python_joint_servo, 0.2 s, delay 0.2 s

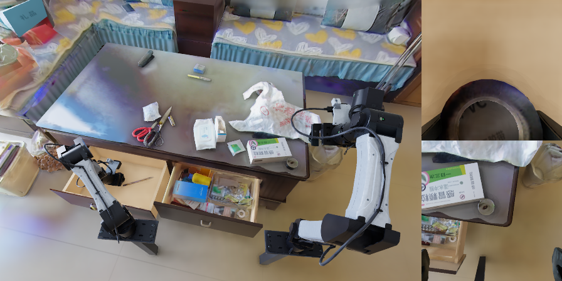R joints -12 76 98 -85 -5 -12, 269 -351 629, 47 0 -88, 3 -100 2, 98. L joints 45 166 75 15 21 49, 323 546 37, 43 -9 -90, -12 -99 4, 67. Camera -177 10 1217, 57 2 -82, 7 -100 3
right.servo_j([-0.210, 1.329, 1.717, -1.480, -0.093, -0.215])
right.gripper.move(0.098)
left.servo_j([0.781, 2.889, 1.316, 0.262, 0.369, 0.849])
left.gripper.move(0.067)

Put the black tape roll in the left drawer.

left.servo_j([0.769, 2.887, 1.320, 0.292, 0.373, 0.834])
left.gripper.move(0.040)
